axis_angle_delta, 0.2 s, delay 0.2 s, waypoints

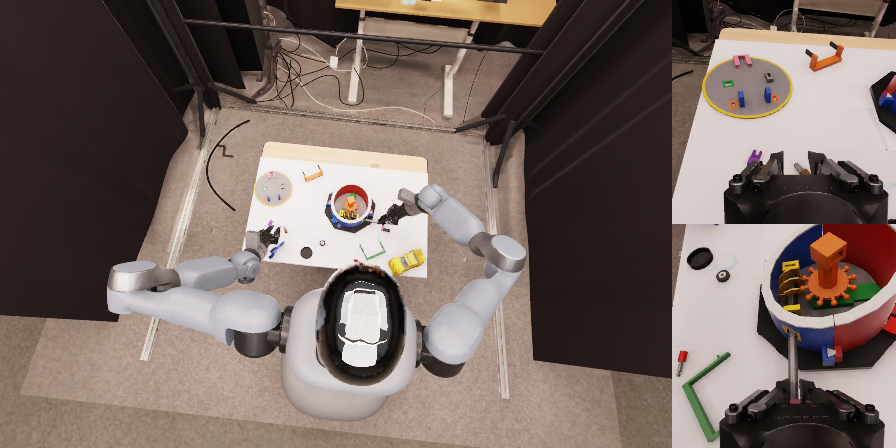R 474 -111 49, -10 53 -84, 97 -12 -19, 11. L 393 314 85, 70 -14 -70, -7 -99 12, 27. Camera -1 42 1400, 31 2 -95, 10 -99 1

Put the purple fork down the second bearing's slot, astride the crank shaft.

right position: 0.0 0.1 0.0; gripper: 0.0
left position: -1.4 4.3 -2.4; rotation: 0.34 -0.45 -0.82 10.2; gripper: 2.8
